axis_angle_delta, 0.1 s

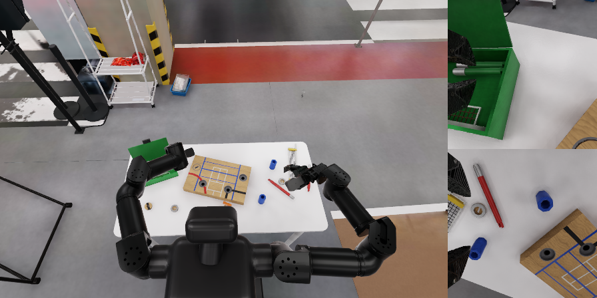R 430 -385 206, 34 25 -91, 79 45 42, 69. L 614 303 78, 38 37 -84, -79 -34 -51, 21. Camera -108 -42 1327, 55 -1 -84, -2 -100 -1

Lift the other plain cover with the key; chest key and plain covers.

right rotation: 0.22 0.41 0.89 0.1; gripper: 7.0
left position: -2.0 -2.9 0.4; rotation: 0.16 0.43 -0.89 6.9; gripper: 2.5
